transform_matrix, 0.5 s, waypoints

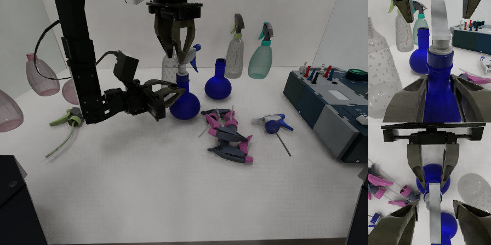R 325 16 178, -1 -1 -100, 83 56 -1, 44. L 322 12 86, 56 -83 -5, -83 -56 1, 27. Camera -116 -8 310, 80 1 -60, 1 -100 -1
right matrix: -0.557 0.831 -0.012 0.325 0.831 0.556 -0.006 0.016 0.001 -0.013 -1.000 0.178; gripper: 0.044
left matrix: 0.032 -0.829 0.558 0.322 -0.038 -0.559 -0.828 0.012 0.999 0.006 -0.050 0.086; gripper: 0.027

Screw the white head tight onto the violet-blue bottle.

right matrix: -0.552 0.834 -0.012 0.328 0.834 0.552 -0.008 0.015 0.000 -0.014 -1.000 0.211; gripper: 0.045
left matrix: 0.032 -0.829 0.558 0.322 -0.038 -0.559 -0.829 0.012 0.999 0.006 -0.049 0.087; gripper: 0.000
